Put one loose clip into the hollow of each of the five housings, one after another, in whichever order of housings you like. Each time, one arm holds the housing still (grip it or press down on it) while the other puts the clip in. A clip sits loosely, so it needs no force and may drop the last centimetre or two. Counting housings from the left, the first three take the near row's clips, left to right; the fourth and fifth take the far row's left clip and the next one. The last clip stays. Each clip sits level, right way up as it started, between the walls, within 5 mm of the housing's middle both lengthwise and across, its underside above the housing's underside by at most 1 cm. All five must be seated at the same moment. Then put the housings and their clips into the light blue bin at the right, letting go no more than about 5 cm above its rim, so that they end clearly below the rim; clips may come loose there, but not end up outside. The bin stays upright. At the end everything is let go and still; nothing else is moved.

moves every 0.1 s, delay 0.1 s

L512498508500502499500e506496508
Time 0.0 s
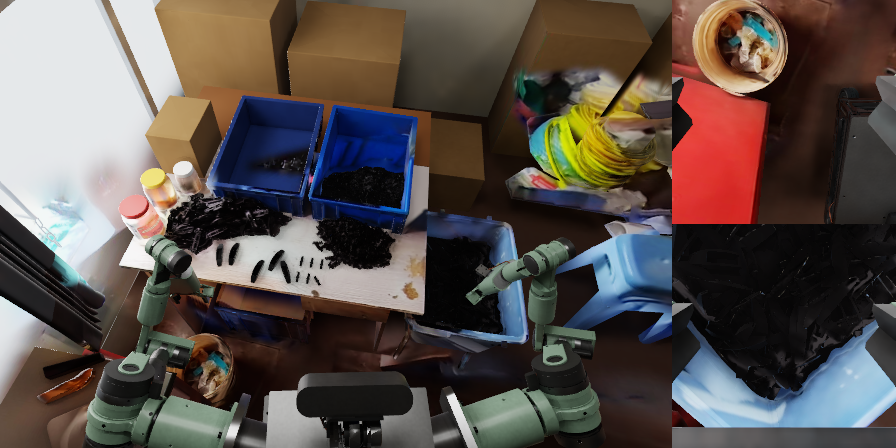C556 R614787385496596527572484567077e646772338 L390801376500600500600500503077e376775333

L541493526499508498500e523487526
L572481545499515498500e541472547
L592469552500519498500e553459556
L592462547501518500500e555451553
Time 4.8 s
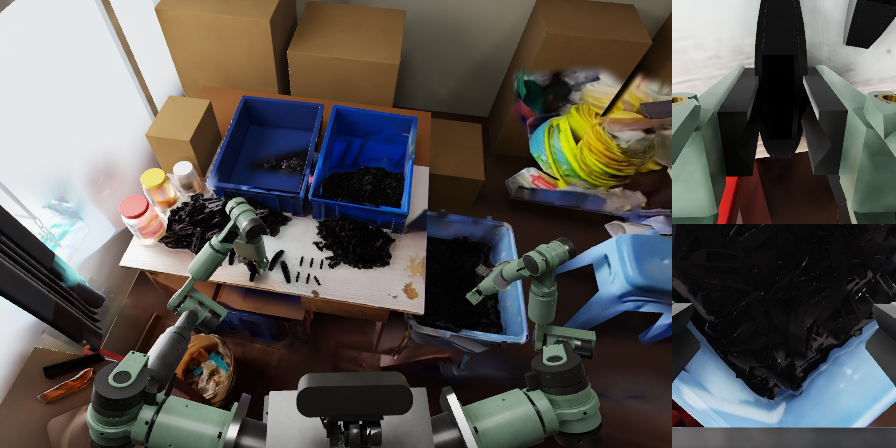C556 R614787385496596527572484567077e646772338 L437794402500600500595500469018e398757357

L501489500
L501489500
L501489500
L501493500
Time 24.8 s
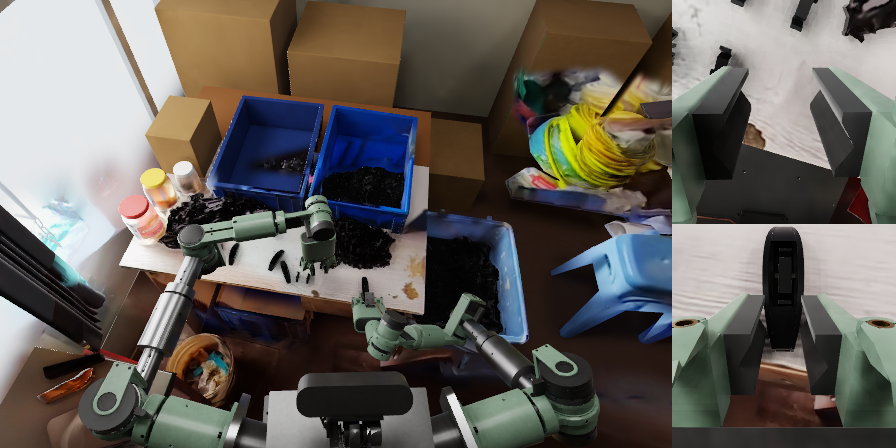C556 R527795381498570571600500503018e588775345 L484788398500600498597500523030e413707375

L435500511502491500500e439509498
L460499506501494500500e463505497
L484500502e487502499
L497500500
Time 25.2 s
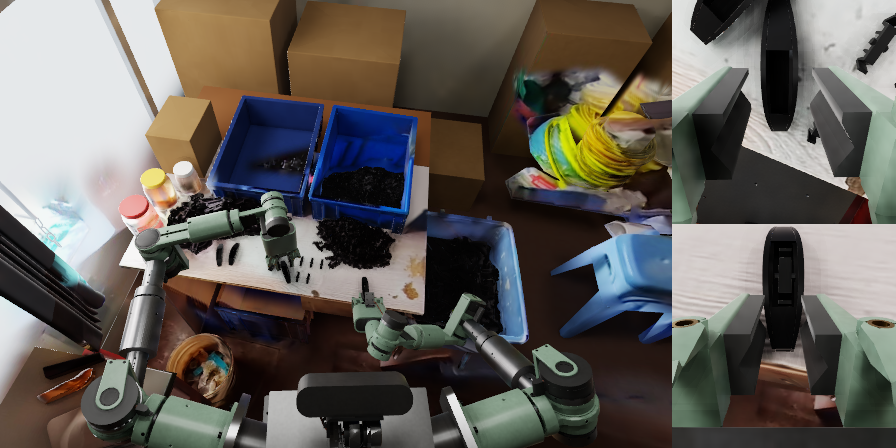C556 R527795381498570571600500503018e588775345 L460788402500600501594500534030e390710374

hold
hold
hold
R500500500500500500514 L501505499
R500500500500500500514 L502509498
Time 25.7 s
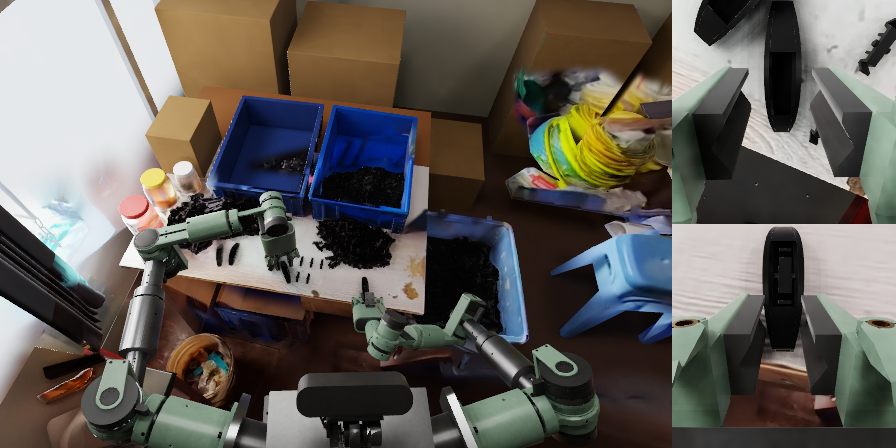C556 R527795381498570571600500503019e588775345 L460788402500600500594499534030e389711374

R500500500500500500511 L503510498500501500500
L502511498
L501510499
L500508500
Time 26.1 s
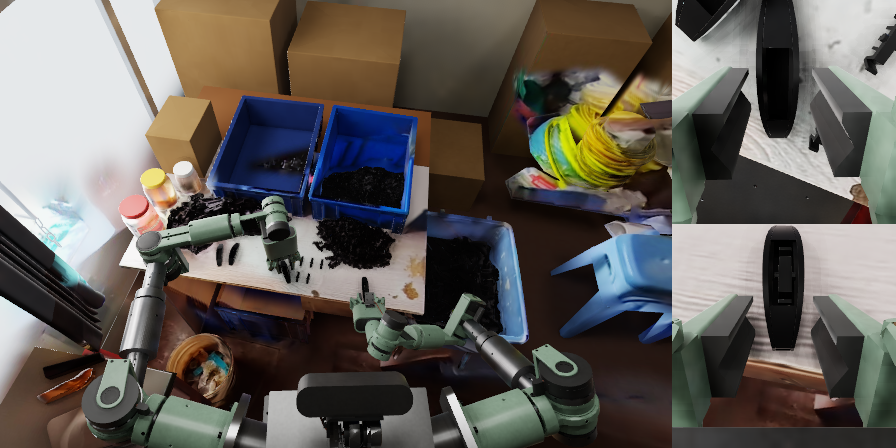C556 R527795380498570571600500503030e588775345 L461792401501600500594499534030e390713374

L500508500
L500508500
L500506500
L500505500
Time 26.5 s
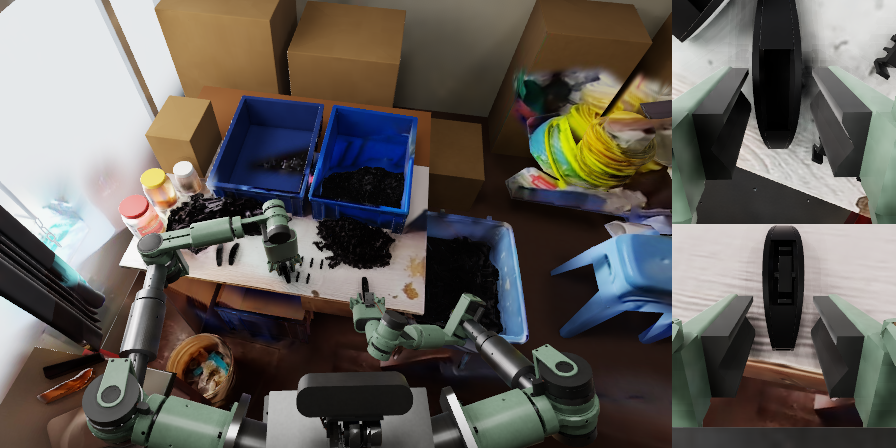C556 R527795380498570571600500503030e588775345 L461795401501600500594499534030e390715374

L500503500500501500495
L500501500500501500495
L500500500500500500493
L500500500500500500493
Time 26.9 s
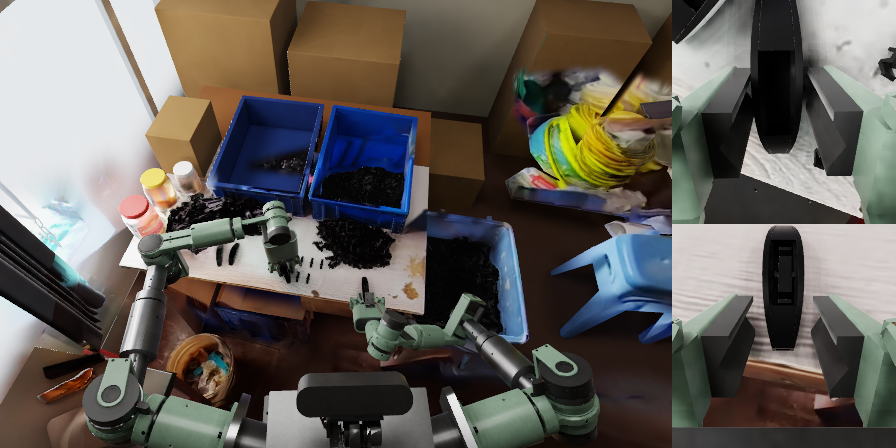C556 R527795380498570571600500503030e588775345 L461796401501600500594499533025e390715374

L500500500500500500493
L500500500500500500493
L500500500500500500493
L500500500500500500495
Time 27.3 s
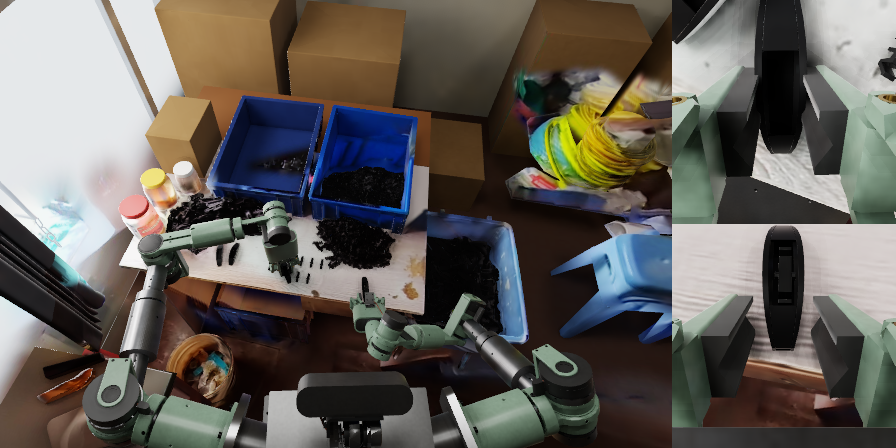C556 R527795380498570571600500503030e588775345 L461796401501600500594499533018e390715374

L500500500500500500495
L500495500500500500506
L500491500
L500494500
R500494498 L500493500
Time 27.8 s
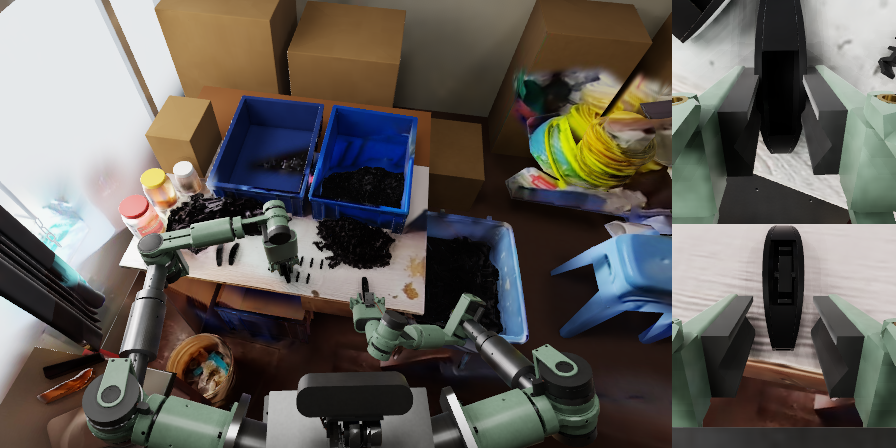C556 R527795380498570571600500503030e588775345 L461795401500600500594500533018e390715374

R500489495 L500490500
R499492497 L500493500
R499492497 L500493500
R500488495 L500491500
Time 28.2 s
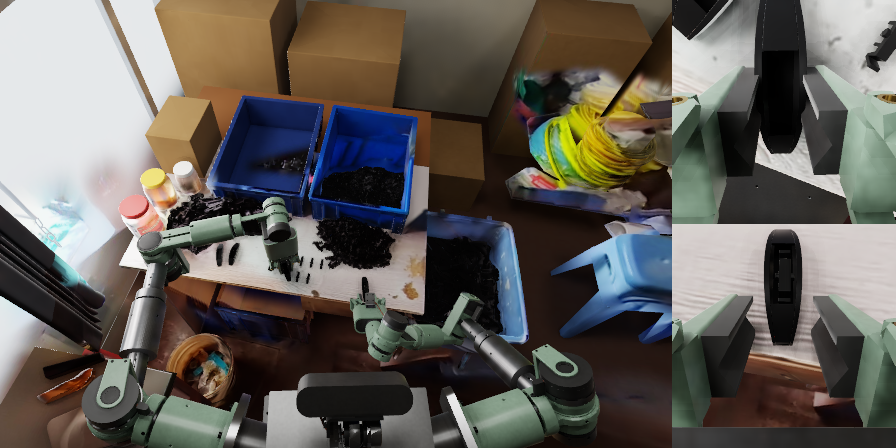C556 R527793379498570571600500503030e586774345 L461792401500600500594500533018e390713374

R499492497 L500493500
R499492497e492501496 L500493500
R499488495e489500496 L500491500
R499492496 L500493500
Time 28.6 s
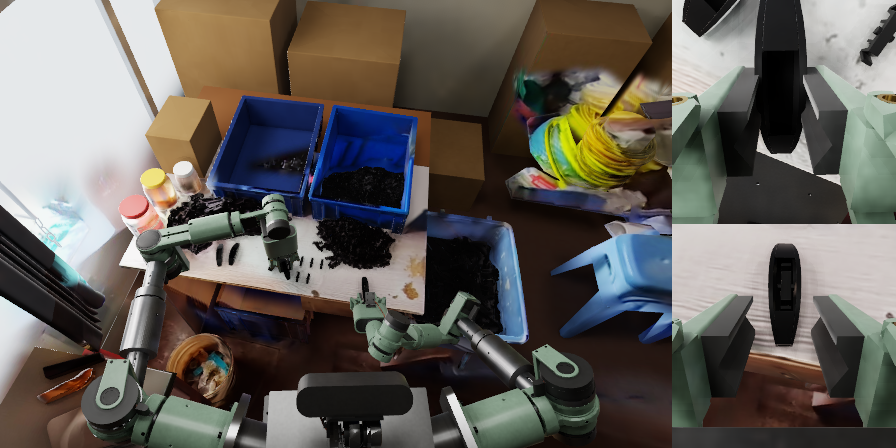C556 R526788377498570571600499503030e583773345 L461789401500600500594500533018e390711374

R499498499 L500497500
hold
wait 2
L508500500500502500500e508500501
L528501500500507500500e527500502
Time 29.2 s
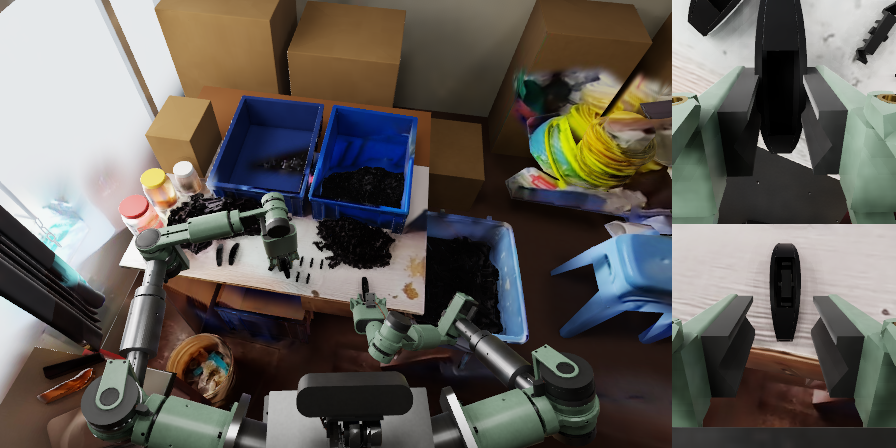C556 R526787376498571571600500503030e581773344 L461787401500600500595500533018e393710375

L552501497500513500500e549499502
L570501491500517499500e566498498
L579501485500520499500e574497492
L579501479500521500500e577496486
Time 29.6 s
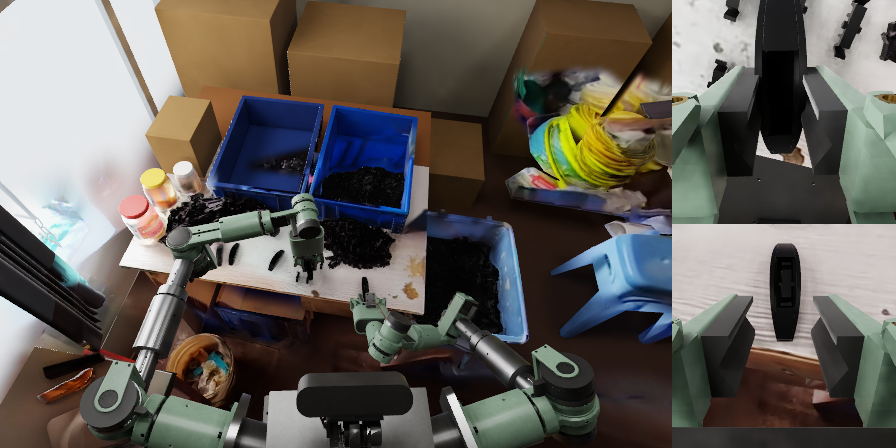C556 R526787376498571571600500503030e581773344 L485788399501600500599499512018e412710375

L569501476500518501500e569496481
L554501477501514501500e554497481
L533501484501509500500e532498487
L512500494500504500500e511499495
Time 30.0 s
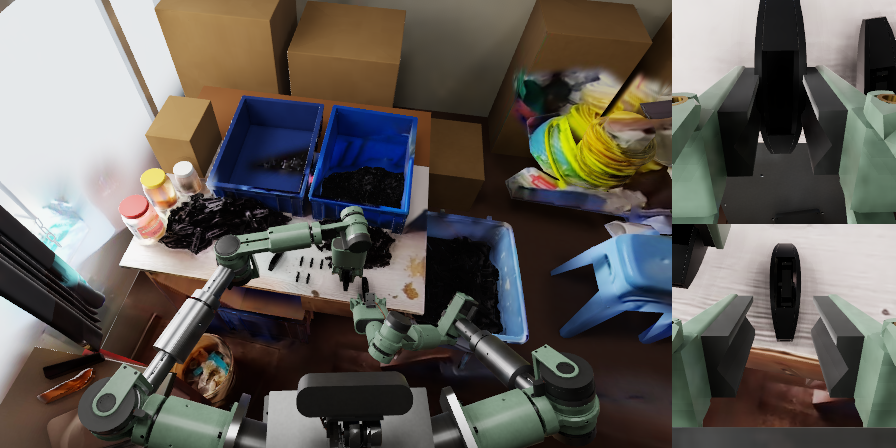C556 R526787376498571571600500503030e581773344 L512788391500600500599500487018e439709369

L502500499
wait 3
L500505500
L500510500
L500512500
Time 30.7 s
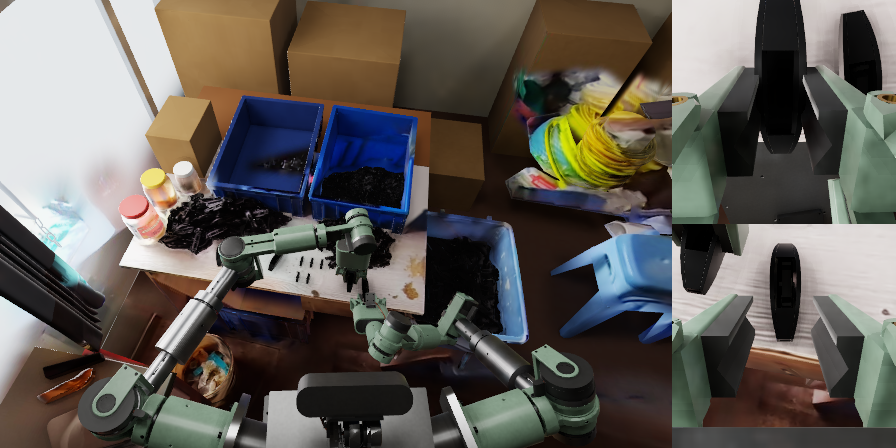C556 R526787376498571571600500503030e581773344 L513789391500600500599500485018e441709368

L500512500
L501512500
L500511500
L500507499e499496501
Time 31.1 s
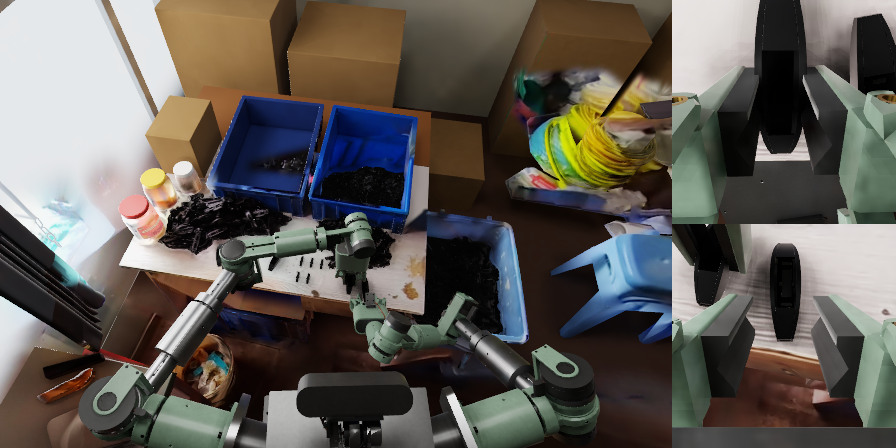C556 R526787376498571571600500503030e581773344 L513794391500600500599500485018e441711368

L500505500e499494501
L500503501
L500502500500500500514
L500501499500500500514
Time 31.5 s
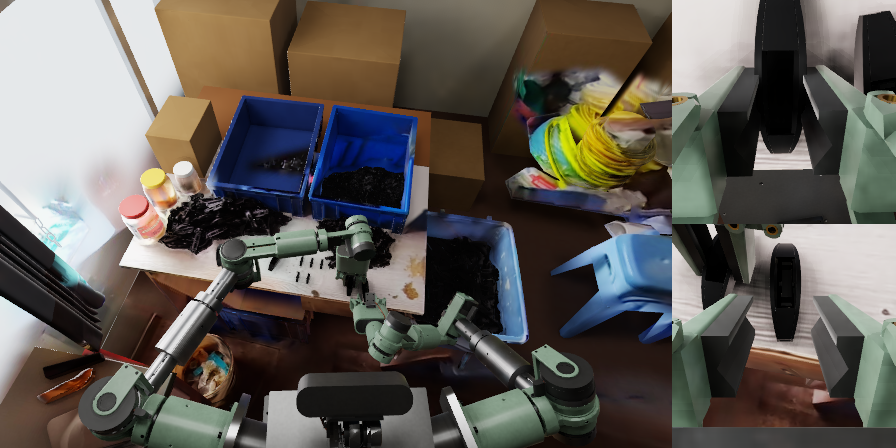C556 R526787376498571571600500503030e581773344 L513796391500600500599500485019e441711368

L500501500500500500511
hold
hold
hold
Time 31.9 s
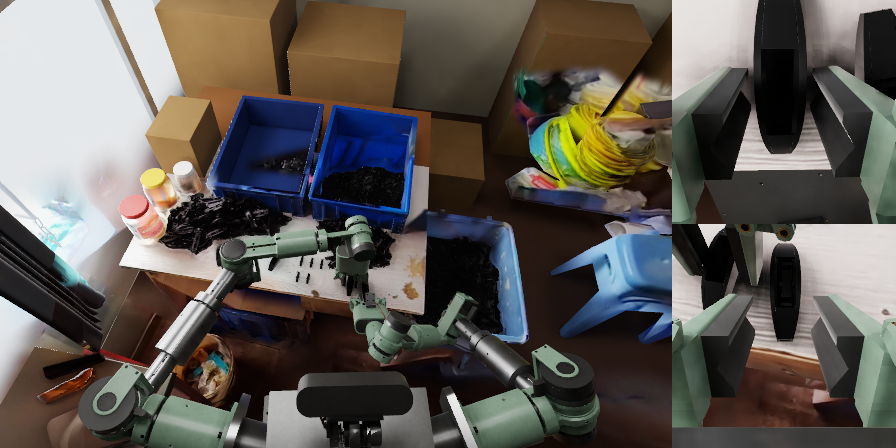C556 R526787376498571571600500503030e581773344 L513796391500600500599500485030e441711368

hold
L500494500
L500488500
L500486500
L500486500
L500487500500500500495
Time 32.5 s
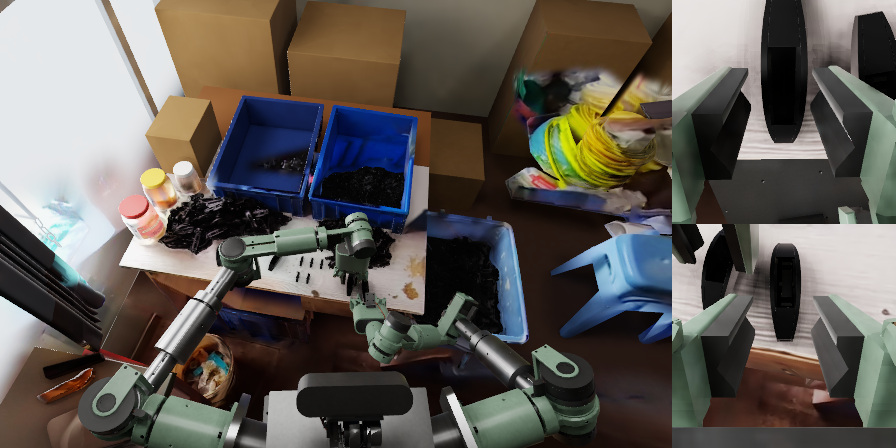C556 R526787376498571571600500503030e581773344 L513793391500600500599500485030e441708368

L500487500500500500495e499485502
L500492500500500500493e499488502
L500497501
hold
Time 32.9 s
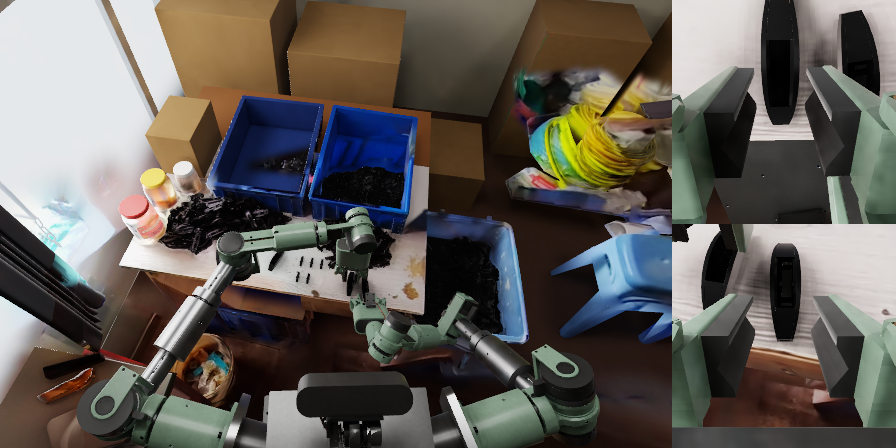C556 R526787376498571571600500503030e581773344 L513788391500600500599500485024e441704368

hold
hold
L483501514e484504507
L444503543e451513517
L412505560e426520521
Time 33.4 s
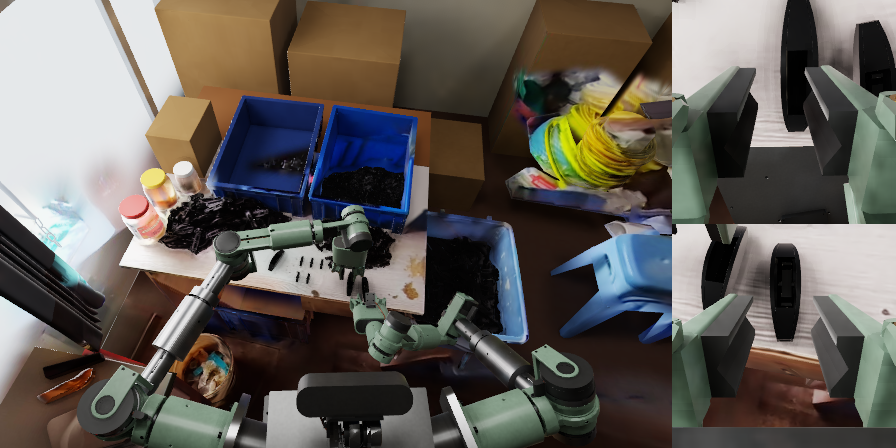C556 R526787376498571571600500503030e581773344 L507788395500600500599500484023e436705370

L423506546e437517514
L465504519e471508505
L494502503
hold
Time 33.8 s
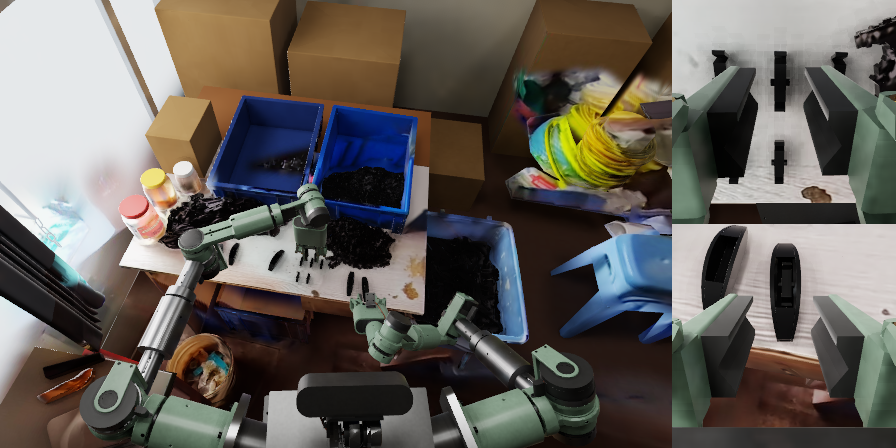C556 R526787376498571571600500503030e581773345 L482790411500600500599500486023e416711375

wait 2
R496501502499501500500e496497502
R485504506499505500500e486490506
R474507510499508500500e475482509
R470507511500509499500e471478510
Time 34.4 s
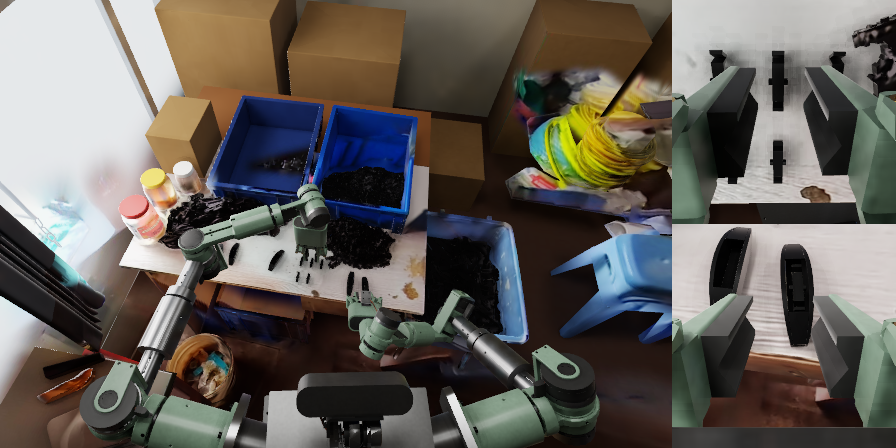C556 R522789378502572570600500497030e577770346 L482790410500600500599500486023e416711375

R475505511501509499500e473478508
R485503508501506500500e483485505
R494501503e493494502
hold
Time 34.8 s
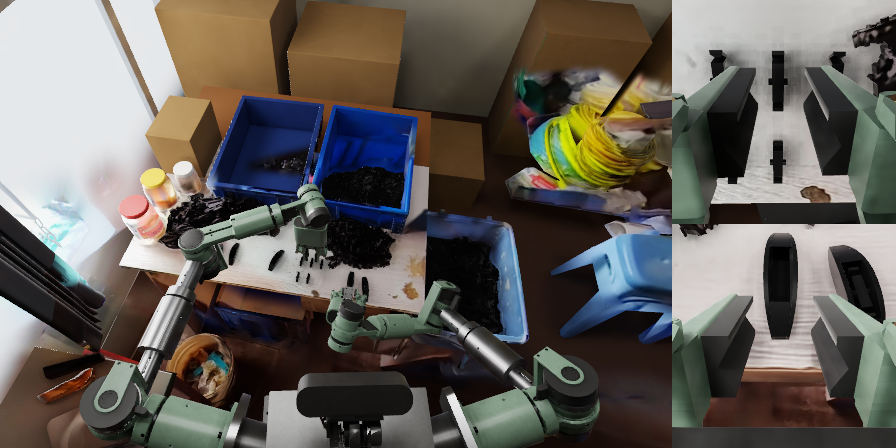C556 R514791382510571570599500486030e568763349 L482790410500600500599500486023e416711375

hold
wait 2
R500501501 L499504499
R501502501 L499508498500501500500
R501503501 L499509499
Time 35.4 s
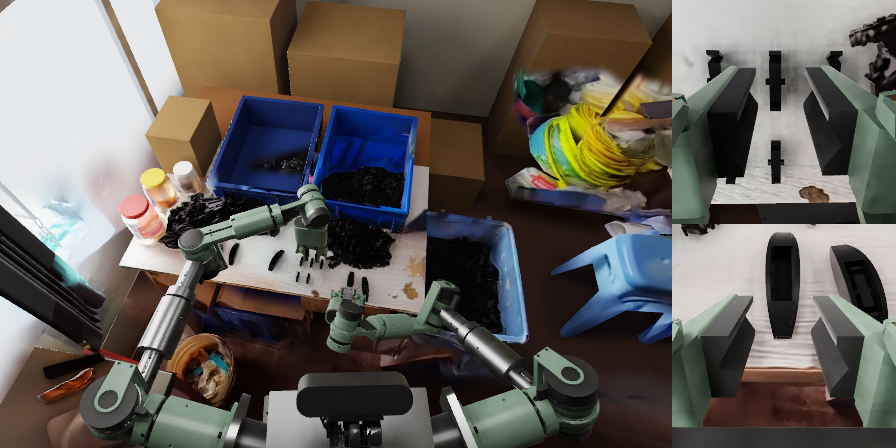C556 R513791382510571570599500486030e568763348 L482791410500600500599500485023e416711375

R501503501e500510490 L499509499500501500500
R500503502e500511488 L500508499
R501504502 L501508499
R501503501 L500506499
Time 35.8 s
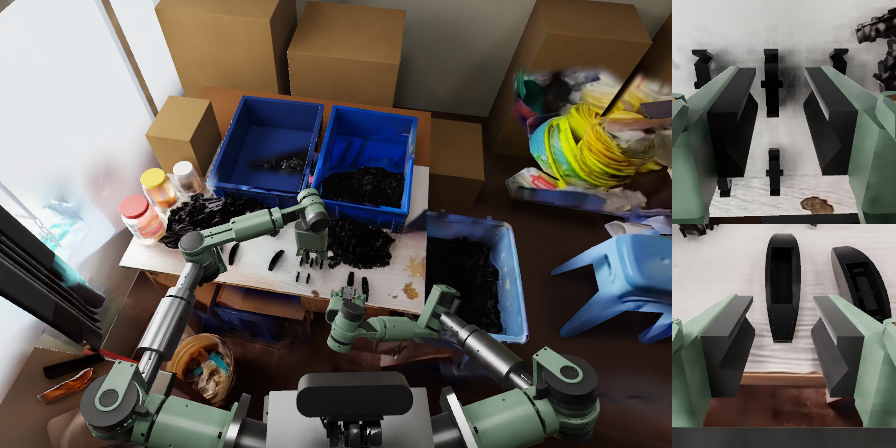C556 R513792383510570570599500486030e569765346 L483794410500600500599500484023e415713374

R501503501 L500505500
R500503502e500507493 L500503500500500500495
R500503502e500507491 L500501500500500500495
R501503501 L500500500500500500493
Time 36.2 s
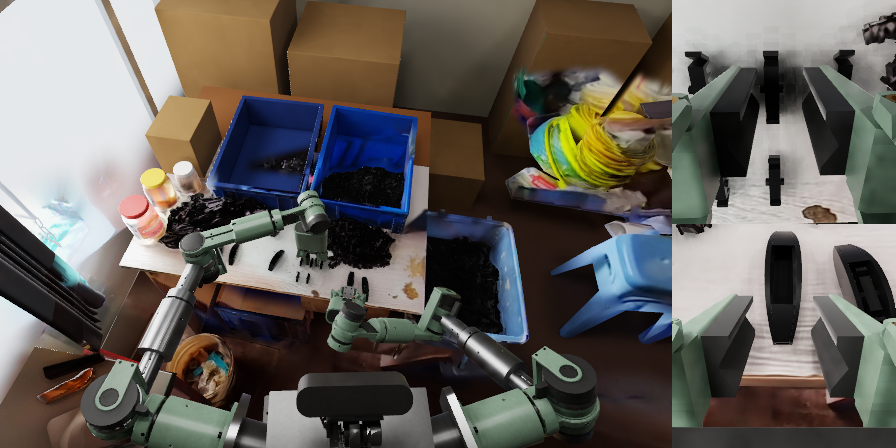C556 R514793383510570570599500486030e569767345 L482796410500600500599500484020e415714374

R501502501 L500500500500500500493
R501502502 L500500500500500500493
R500502502 L500500500500500500495
R500502501 L500496500500500500495
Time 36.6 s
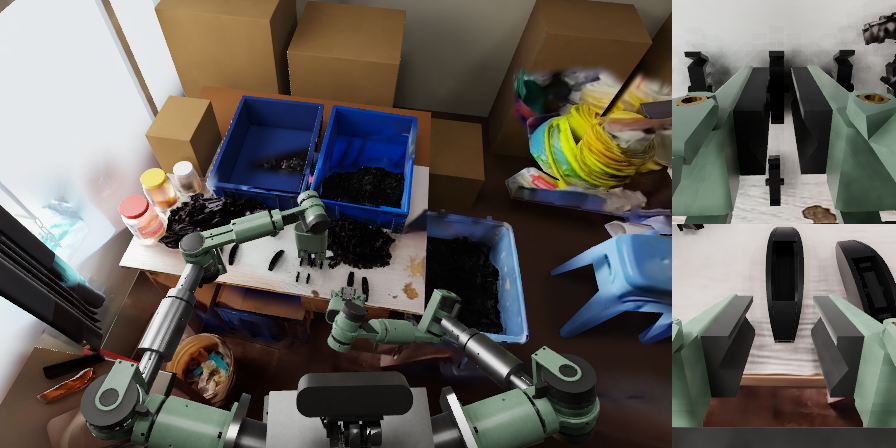C556 R513794384510571570599500486030e569768344 L483796410501600500599500484010e415714374

R501502501e500505494 L500493500500500500495
Re500506493 L500496500500500500495
R500502501 L500496500500500500495
L500494500500500500495
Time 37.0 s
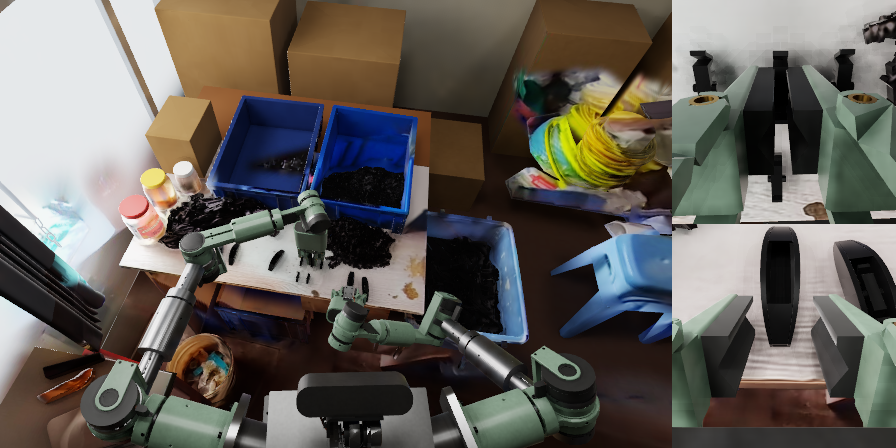C556 R514794384510571570599500486030e570769342 L482795410500600500599500484006e415714374

L500494500500500500506
R500501501 L500495500
L500495500
R501501501 L500495500
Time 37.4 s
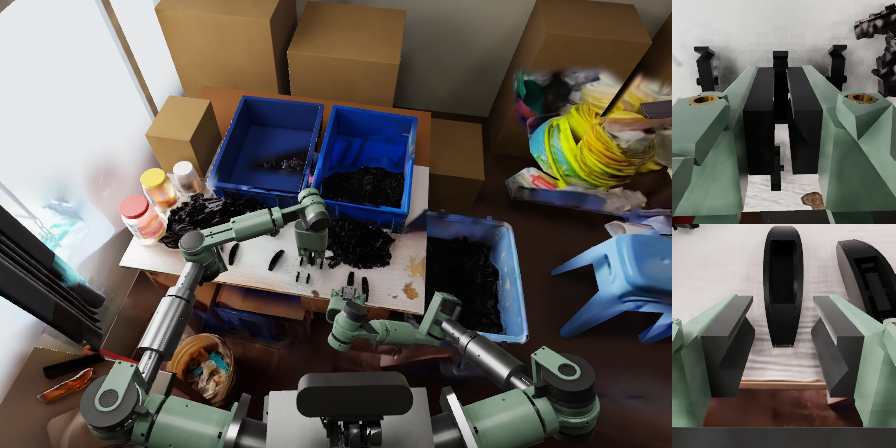C556 R514795385510571570599500486030e570770342 L483793409500600500599500483006e416712374

L500496500
L500496500
R499501501e499503495 L500497500
Re499504495 L500497500
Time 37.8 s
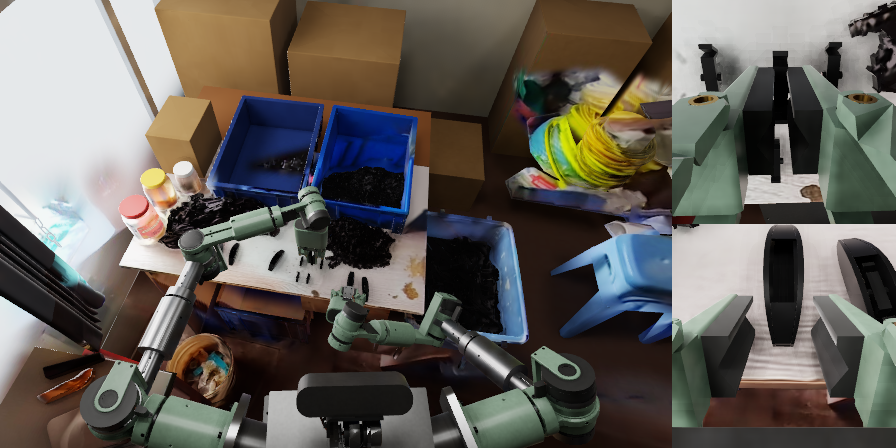C556 R514795385510571570599500486030e570770342 L483791409500600500599500483006e416711374

R501501500 L500497500
R500501500500500500495 L500498500
R500501501500500499495 L499498500
R500500501500500500495 L500498500
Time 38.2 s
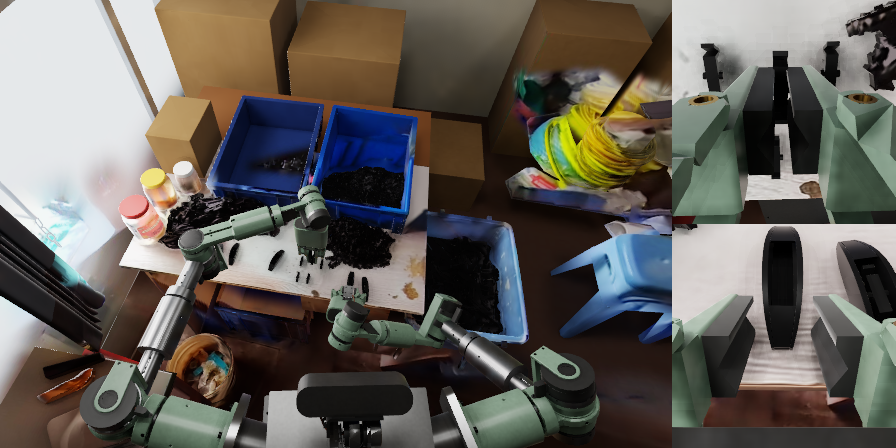C556 R514795385510571570599500486028e570770341 L483790409500600500599500483006e416711375

R500500500500500500493 L500497500
R500501500500500500493 L500497500
R500501501500500500493 L500498500
R500501500500500500493 L500498500
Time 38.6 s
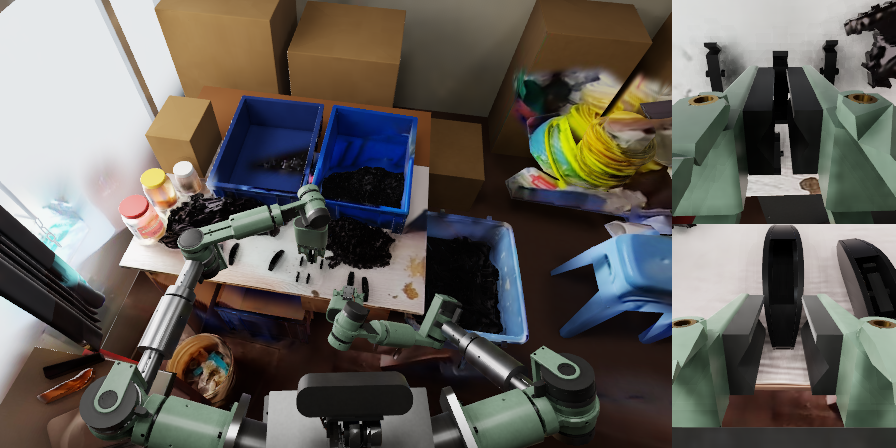C556 R514795385510571570599500486019e570771341 L483789409500600500599500483006e416710375

R500501500500500500495 L500497500
R500501500500500500495 L500497500
R500500500500500500506 L500498500
hold
